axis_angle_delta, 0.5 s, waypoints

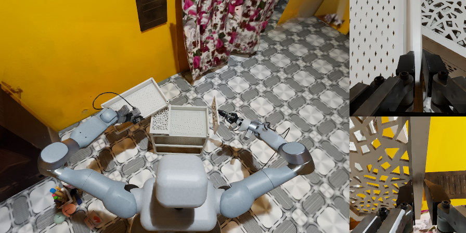R 557 -271 565, 53 85 0, 0 0 100, 14. L 550 231 479, 42 -52 -74, -84 -53 -9, 9. Camera -104 22 1591, 52 -1 -86, 1 -100 1

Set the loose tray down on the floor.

right position: 0.0 0.0 0.0; rotation: -0.81 -0.57 0.11 0.2; gripper: 0.0
left position: -1.9 12.1 -5.9; rotation: -0.21 0.02 0.98 18.5; gripper: 0.0
